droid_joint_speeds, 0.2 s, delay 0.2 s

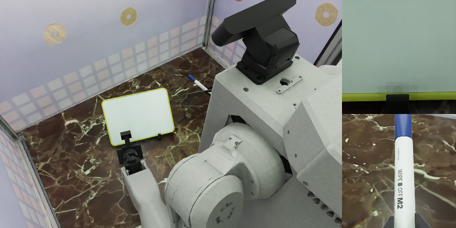R joints 33 -21 -4 129 -16 -32 6, 427 -248 160, 86 23 -46, 26 -97 1, 15. L joints -22 13 -7 -110 2 33 11, 466 172 14, 75 -27 -61, -33 -94 0, 13. Camera -86 367 1030, 47 -37 -80, -59 -81 2

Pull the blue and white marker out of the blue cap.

[0.00, 0.00, -0.05, 0.06, -0.06, -0.02, 0.03, 1.00, 0.00, 0.00, 0.00, 0.00, 0.00, 0.00, 0.00, 1.00]
